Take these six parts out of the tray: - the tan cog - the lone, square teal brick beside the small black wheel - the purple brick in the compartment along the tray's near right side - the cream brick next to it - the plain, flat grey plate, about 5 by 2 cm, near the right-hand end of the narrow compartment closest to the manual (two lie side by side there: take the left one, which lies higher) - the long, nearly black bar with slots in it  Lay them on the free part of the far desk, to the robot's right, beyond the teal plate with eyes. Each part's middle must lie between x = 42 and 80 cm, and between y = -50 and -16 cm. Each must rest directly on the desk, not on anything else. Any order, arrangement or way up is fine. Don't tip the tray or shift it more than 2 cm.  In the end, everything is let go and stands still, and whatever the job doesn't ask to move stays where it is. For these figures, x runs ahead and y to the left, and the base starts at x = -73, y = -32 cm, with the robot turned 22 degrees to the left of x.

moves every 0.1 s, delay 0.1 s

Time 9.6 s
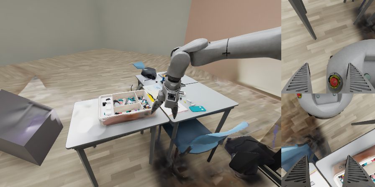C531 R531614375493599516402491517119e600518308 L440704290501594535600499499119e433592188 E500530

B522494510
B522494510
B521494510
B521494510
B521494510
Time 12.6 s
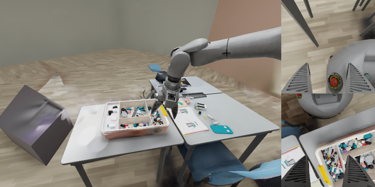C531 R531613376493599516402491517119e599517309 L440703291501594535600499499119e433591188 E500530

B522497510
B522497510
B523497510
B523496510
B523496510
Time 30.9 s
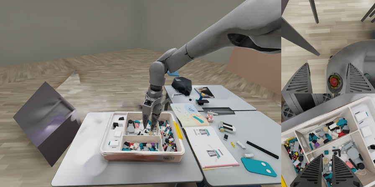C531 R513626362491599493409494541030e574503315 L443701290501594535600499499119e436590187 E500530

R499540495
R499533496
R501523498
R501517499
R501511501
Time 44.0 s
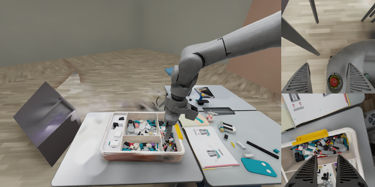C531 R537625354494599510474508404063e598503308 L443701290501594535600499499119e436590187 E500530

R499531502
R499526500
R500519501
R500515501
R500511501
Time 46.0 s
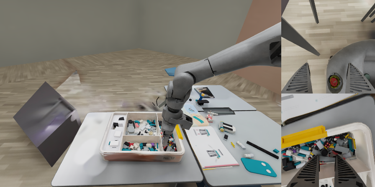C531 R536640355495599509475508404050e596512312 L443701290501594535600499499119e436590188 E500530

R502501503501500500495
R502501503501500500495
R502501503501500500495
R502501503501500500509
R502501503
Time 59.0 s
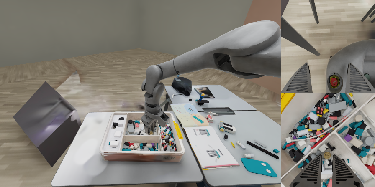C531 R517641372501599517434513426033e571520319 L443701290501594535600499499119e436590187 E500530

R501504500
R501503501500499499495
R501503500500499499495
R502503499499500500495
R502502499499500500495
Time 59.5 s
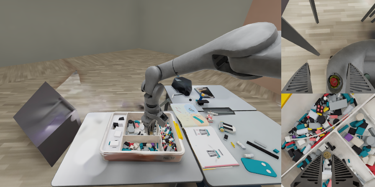C531 R516642372501599517434513426028e571520319 L443701290501594535600499499119e436590187 E500530

R503502499500500499495
R503502499500500499495
R502502498499500499495
R501502498499500500495
R502502498500500500495
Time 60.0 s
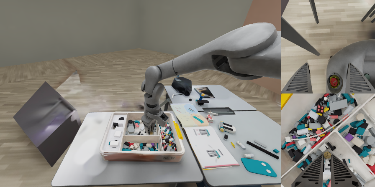C531 R516642372501599517434513426022e571520319 L443701290501594535600499499119e436590187 E500530

R502502498500500500509
R501502499
R501502499
R501502499
R501502499
R501502499
R501502499
R501502499
R501502500
R501494500
R501487499
R501471500
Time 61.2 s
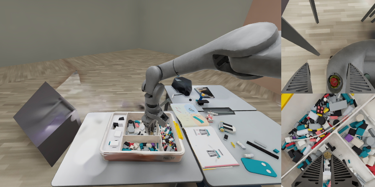C531 R517641372501599516434513426022e571519319 L443701290501594535600499499119e436590187 E500530

R500458500
R511448501
R522444501
R545459502501504500500
R562477502501507501500
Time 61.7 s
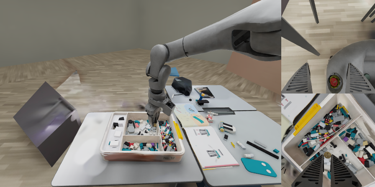C531 R523621371501599516434513426022e578508316 L443701290501594535600499499119e436590187 E500530

R572491501501509502500
R571496501501510503500e554490475
R570498500501510502500e550494473
R568496502502509502500
R569499501502509503500
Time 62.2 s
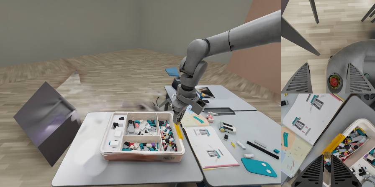C531 R558618371502599517423512437022e602503305 L443701290501594535600499499119e436590187 E500530

R570500499501510503500
R570500498501510503500
R570500498501510502500
R570500498501510502500e525505471
R570499499501510502500e520504474
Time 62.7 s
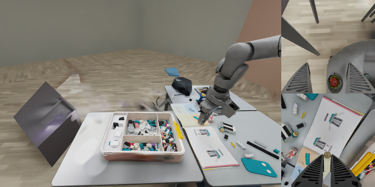C531 R593620370501598518414510450022e621508291 L443701290501594535600499499119e436590187 E500530

R569496503502509503500
R569498503502509503500
R570500501502510502500
R570500501502510502500
R570503501501510502500
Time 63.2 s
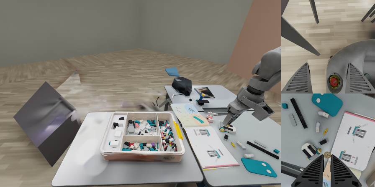C531 R629620370501598520407508464022e628512281 L443701290501594535600499499119e436590187 E500530

R570507501501510502500
R568520498501508501500
R565530497500507501500
R547540496499504500500
R532546496
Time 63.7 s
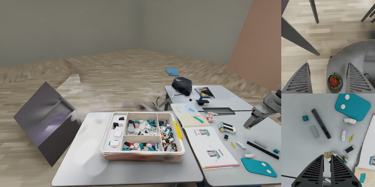C531 R661627370500598522403505478022e629520282 L443701290501594535600499499119e436590187 E500530

R513540496
R506533495
R501522498
R501516498
R500510500
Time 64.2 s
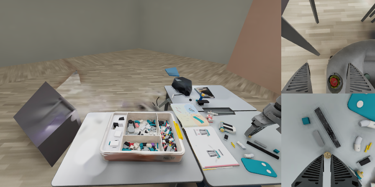C531 R666642369501598521403506478022e627530285 L443701290501594535600499499119e436590187 E500530

R500506500
R500504501
R500503501
R500502501500500500514
R500501501500500500512
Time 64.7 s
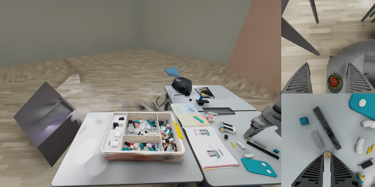C531 R667645369501598521403506478024e627532286 L443701290501594535600499499119e436590187 E500530

R499500501500500501507
hold
hold
hold
hold
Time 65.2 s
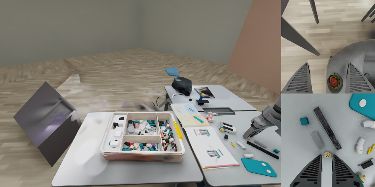C531 R667645369501598521403505478032e627532286 L443701290501594535600499499119e436590187 E500530

hold
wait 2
R500493501
R500486501
R499470499
R497459498
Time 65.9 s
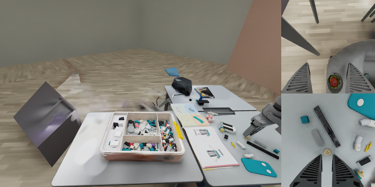C531 R666641369500598521403505478032e627529286 L443701290501594535600499499119e436590187 E500530

R480449498501503500500
R464446496500506500500
R445456494500507500500
R437470492499507500500
R431485488499507500512
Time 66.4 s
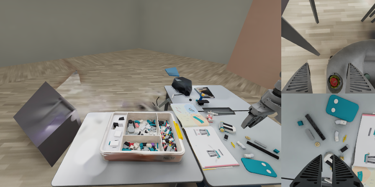C531 R649621367502598520401505486032e630516279 L443701290501594535600499499119e436590187 E500530

R434494486498507500512
R431498484498507500507
R430498485498507499500
R430498487499507499500e495482504
R433498488499506498500e491479509
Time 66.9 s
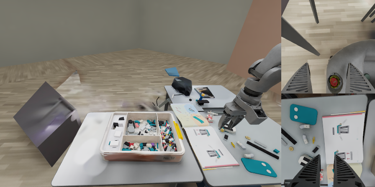C531 R613619361503599516400503500043e630513278 L443701290501594535600499499119e436590187 E500530

R434496492499506498500
R434498490499506499500
R433500489499506499500
R433502488498506499500
R433503487498506498500
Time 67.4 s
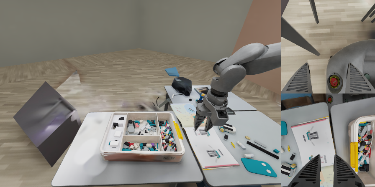C531 R578617356505599514401503513043e623504286 L443701290501594535600499499119e436590187 E500530

R434503486498506498500
R434504485498507499500
R435506485498507499500
R435508485498506498500
R435509486498506498500
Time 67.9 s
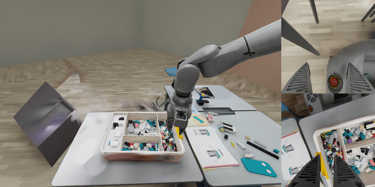C531 R543618351506599511404503527043e605499301 L443701290501594535600499499119e436590187 E500530

R443510488498505498500
R451510490498505499500
R464509492499503499500
R474507494500502499500e471499508
R484505495e478496504
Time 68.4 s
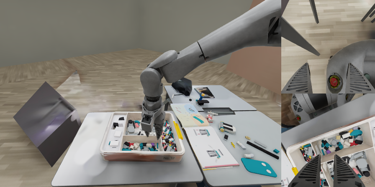C531 R517621346507599508406504535043e585501312 L443701290501594535600499499119e436590187 E500530

R490502499
R495501500
R496500500
R497500499
R498500499
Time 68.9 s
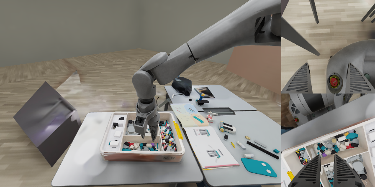C531 R512622345508599508406505535043e579500314 L443701290501594535600499499119e436590187 E500530

Re494496499
Re495496499
R502499501
R502500501
hold
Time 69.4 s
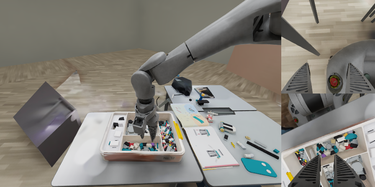C531 R512622345508599508407505535043e578500314 L443701290501594535600499499119e436590187 E500530

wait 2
R502506501
R503513501
R503524502500501500500
R504531502500502500500
R503529503
R502524503
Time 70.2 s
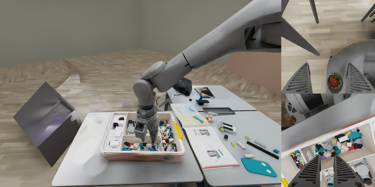C531 R513630346508599508407504536043e577503315 L443701290501594535600499499119e436590187 E500530

R502518503
R502514502
R501510501
R501508500
R502506501
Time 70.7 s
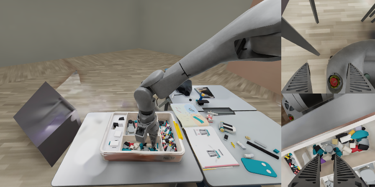C531 R513638347508599508407504537043e576508317 L443701290501594535600499499119e436590187 E500530

R502505501
R501504501
R501504500
R501503500500500500495
R501502500500500500495
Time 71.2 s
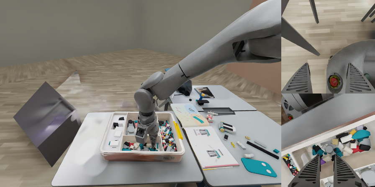C531 R513639347508599508407504537042e576509317 L443701290501594535600499499119e436590187 E500530

R501501500500500500495
R501501500500500500495
R501502500500500500495
R501502500500500500495
R501502500500500500495
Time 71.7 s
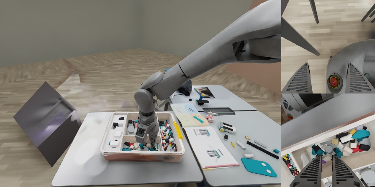C531 R513639347508599508407504537032e576509317 L443701290501594535600499499119e436590187 E500530

R501501500500500500495
R501501500500500500495
R501501499500500499495
R501501499500500499495
R501501499500500500495
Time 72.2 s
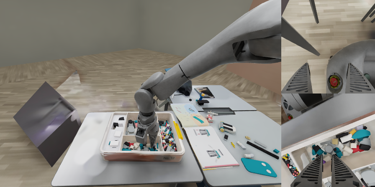C531 R513639347508599508407504537027e576509317 L443701290501594535600499499119e436590187 E500530

R501501499500500500509
hold
hold
hold
R501493499
R501486499
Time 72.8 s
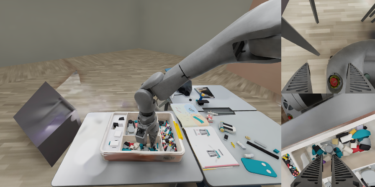C531 R513639347508599508407504537027e576508316 L443701290501594535600499499119e436590187 E500530

R500470498
R498457496
R512449501
R526447505
R547462509501502499500
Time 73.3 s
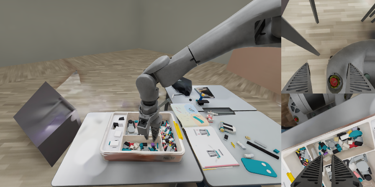C531 R517623346508599508407505536027e582500312 L443701290501594535600499499119e436590187 E500530

R563479511502503498500
R569491511502504498500
R567494510502504499500
R567497511502504499500
R566497511502504498500
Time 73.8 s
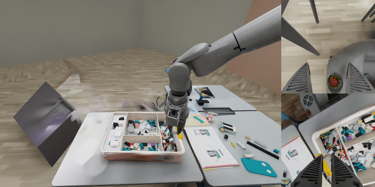C531 R550616351513599509409508542027e602493301 L443701290501594535600499499119e436590187 E500530

R566497511502504498500e530498473
R566497511502503498500
R566496513503503499500
R566497513503504499500
R567497513503504498500
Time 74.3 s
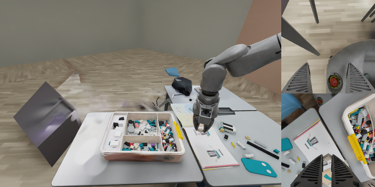C531 R585617356518598511413511547027e617495288 L443701290501594535600499499119e436590187 E500530

R567498513503504498500e526523476
R567498512502504498500e526529477
R568501509502505499500
R568503509502504499500
R569501510502504498500
